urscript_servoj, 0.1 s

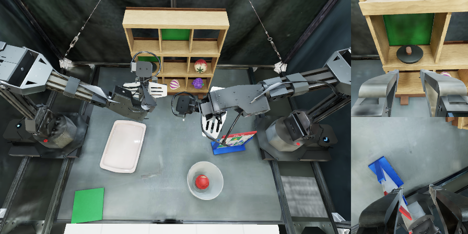R joints 9 3 9 -15 93 26, 9 -156 196, 29 -22 -93, 92 -22 33, 37. L joints -2 15 20 70 80 -122, 192 98 181, 93 1 -38, 0 -100 -3, 31. Camera -259 -7 723, 46 -1 -89, 1 -100 2
servoj([0.1640, 0.0469, 0.1586, -0.2650, 1.6194, 0.4520]) # right
rq_move(100) # right
servoj([-0.0287, 0.2562, 0.3450, 1.2241, 1.3957, -2.1286]) # left
rq_move(124) # left

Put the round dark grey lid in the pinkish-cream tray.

servoj([0.1691, 0.0267, 0.1995, -0.3799, 1.5485, 0.6208]) # right
rq_move(84) # right
servoj([-0.0262, 0.2385, 0.3404, 1.2225, 1.4000, -2.1335]) # left
rq_move(128) # left
